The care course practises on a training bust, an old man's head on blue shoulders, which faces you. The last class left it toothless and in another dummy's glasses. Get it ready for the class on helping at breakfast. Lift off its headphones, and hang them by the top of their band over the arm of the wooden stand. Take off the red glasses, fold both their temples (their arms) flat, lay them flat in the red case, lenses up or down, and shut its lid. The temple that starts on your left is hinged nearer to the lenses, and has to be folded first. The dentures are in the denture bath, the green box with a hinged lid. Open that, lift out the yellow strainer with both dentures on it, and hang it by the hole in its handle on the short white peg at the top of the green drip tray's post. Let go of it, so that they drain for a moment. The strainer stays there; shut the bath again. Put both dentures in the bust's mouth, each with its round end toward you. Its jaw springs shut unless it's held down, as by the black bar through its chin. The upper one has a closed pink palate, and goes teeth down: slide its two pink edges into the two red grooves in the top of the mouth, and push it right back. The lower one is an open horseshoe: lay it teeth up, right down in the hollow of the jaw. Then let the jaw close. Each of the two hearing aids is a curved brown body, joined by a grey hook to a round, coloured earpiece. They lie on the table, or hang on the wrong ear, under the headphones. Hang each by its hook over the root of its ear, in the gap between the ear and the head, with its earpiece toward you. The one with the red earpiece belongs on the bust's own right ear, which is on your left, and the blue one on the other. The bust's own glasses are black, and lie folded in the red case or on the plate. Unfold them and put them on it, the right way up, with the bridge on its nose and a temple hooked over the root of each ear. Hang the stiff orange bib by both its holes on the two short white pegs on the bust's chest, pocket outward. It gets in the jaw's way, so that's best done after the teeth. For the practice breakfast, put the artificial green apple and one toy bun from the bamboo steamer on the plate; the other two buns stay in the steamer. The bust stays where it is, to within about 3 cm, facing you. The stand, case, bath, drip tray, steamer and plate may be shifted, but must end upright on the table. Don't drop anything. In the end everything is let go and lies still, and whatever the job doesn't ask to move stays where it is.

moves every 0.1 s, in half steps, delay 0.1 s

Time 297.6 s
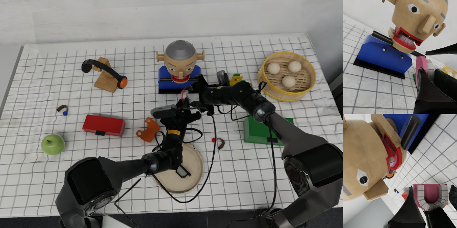C564 R510677354436566539532569435054 L506674348522519596587451490016

L503494500
R525476483 L503494500
R551450468 L501494502
R545460470 L501496502
R530488480 L501496502
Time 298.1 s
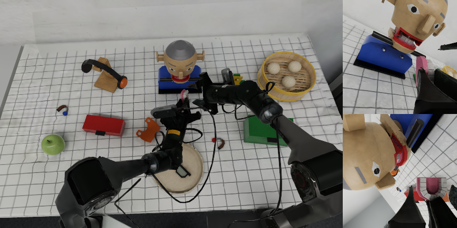C564 R513672353436565541531571437054 L506674348522519596587452489016

R510512487493498498500 L503496500
R505516491493498498500
R507516492494500499500
R506516495
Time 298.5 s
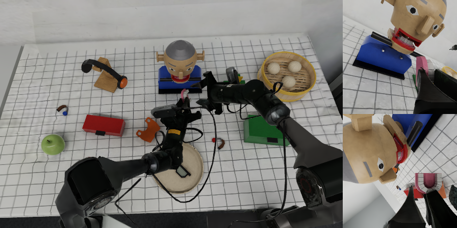C564 R516668351436565541532571437054 L506674349522519596587451489016

R505512496
R502506496
R500504497
hold
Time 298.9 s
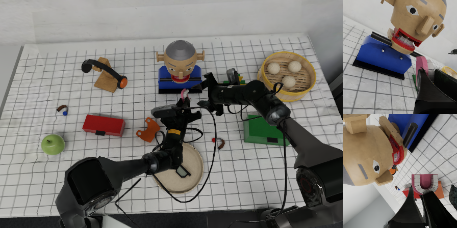C564 R517670350436566540532570436054 L506674349522519596587451489016

hold
hold
R517520515501512492494 L497500502505502514490
R536542530503524485494 L495500504512504526490
R550552542509534478488 L495502504518508537490
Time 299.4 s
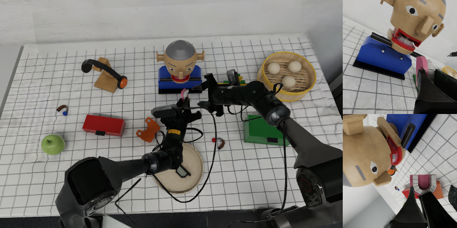C564 R518671350438567541531569435051 L506673349522518596588454488016

R556554550513538475488 L496504505522510541490
R555546551520538477488 L495506504523510546490
R550536552524536479488 L495508504523510546490
R542522551531532484488 L494508502523510546490
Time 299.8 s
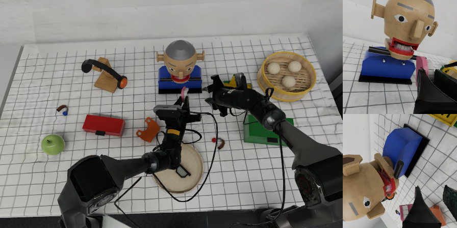C564 R526679356454571554527569433036 L506673350524513596594472481016

R535510552537528489488 L494506502521510544490
R517494545544520494488 L496506501521508544490
R503482540547514499488 L496506501521508544490
R482470529547506509490 L496506501521510544490
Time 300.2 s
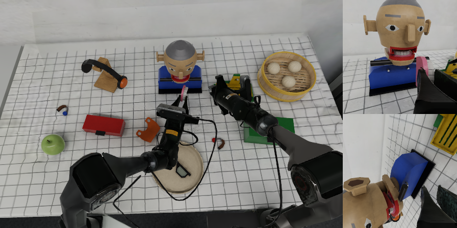C564 R533682363471563572523578441017 L505673351526507596597497474016

R465462520548496513493 L494508502521510544490
R449456506545488519495 L494508502521510544490
R441456495540484522500 L496508501523510543490
R452468494528486516500 L497508500516508531490
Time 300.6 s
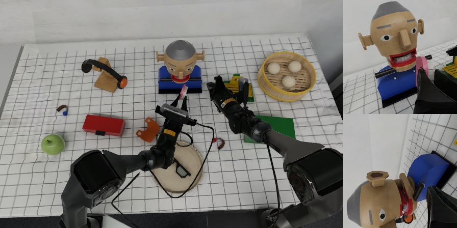C564 R529677366468540586516592463000 L505674352531502595592527470016

R457480510519488511500 L499508498514506527490
R461492522513492507500 L499508498512506526490
R464496528510492507500 L496508498512506526490
R468488524509494505500 L496508498507504520490
